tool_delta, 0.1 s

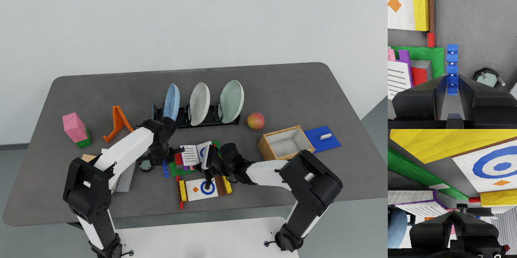R 5 830 363, -80 55 23, -27 1 -96, 0. L -119 797 366, 1 100 0, -97 1 -24, 16. Camera 878, 0 83 55, 100 1 0

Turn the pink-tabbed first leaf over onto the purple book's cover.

R500500500 L465482478499501503484
